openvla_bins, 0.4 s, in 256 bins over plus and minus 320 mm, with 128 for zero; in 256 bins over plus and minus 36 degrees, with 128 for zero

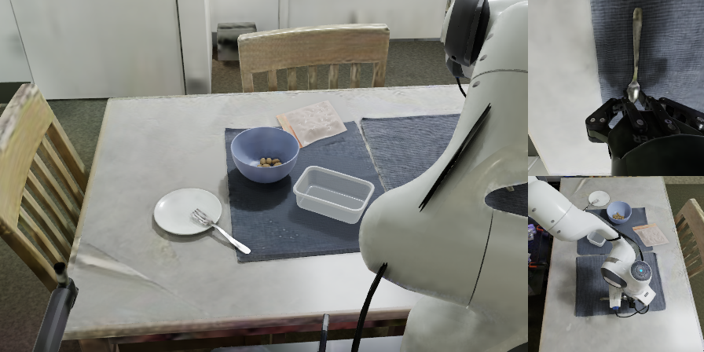R 518 -58 1357, -1 79 62, -100 4 -7, 29. Camera 837, 0 -77 -64

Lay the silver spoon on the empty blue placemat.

128 127 128 127 129 127 133
